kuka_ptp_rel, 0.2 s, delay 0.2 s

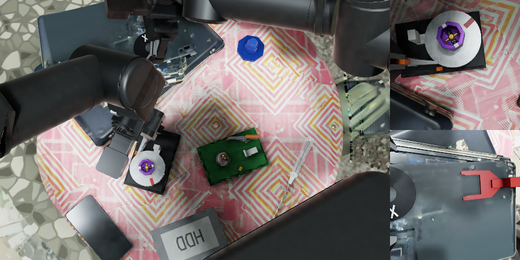R joints -66 -15 87 -55 -34 35 38, 548 -24 91, 11 42 -90, 97 -26 0, 98. L joints -88 11 -128 -80 -58 -48 -25, 364 57 71, 0 0 -100, 77 64 0, 7. Camera 153 42 910, 19 -9 -98, -44 -90 0

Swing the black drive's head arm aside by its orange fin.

R: GRIP(98.2)
L: PTP_REL {A1 1.23, A2 0.54, A3 2.64, A4 -1.05, A5 -7.90, A6 -3.34, A7 3.49}
L: GRIP(3.1)
